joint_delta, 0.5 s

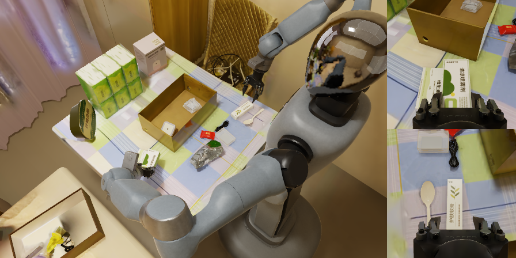R joints -104 -40 43 119 63 -21 -27, 337 -225 88, 0 25 -97, 99 -15 -4, 62. L joints 105 20 -39 -90 -63 -2 44, 445 359 90, 24 -53 -81, -91 -42 0, 53. Camera -27 612 1170, 35 -41 -84, -76 -66 0

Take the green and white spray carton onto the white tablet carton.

R500500500501500500500499 L513505492510494493497463
